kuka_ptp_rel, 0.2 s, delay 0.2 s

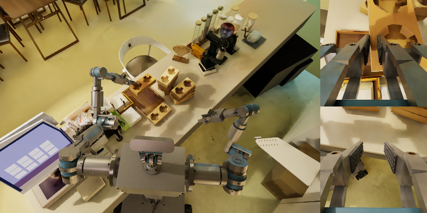R joints 137 -69 -77 -105 53 136 -35, 418 -299 229, 27 42 -87, 83 -55 -1, 39. L joints -139 -100 86 -76 -24 98 30, 681 203 222, 35 -57 -74, -70 -68 19, 12. Camera -162 -34 1406, 48 2 -87, 7 -100 2

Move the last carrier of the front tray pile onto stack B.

R: GRIP(40.2)
L: PTP_REL {A1 -1.55, A2 -1.43, A3 8.32, A4 6.10, A5 0.50, A6 -7.82, A7 -8.19}
L: GRIP(7.5)
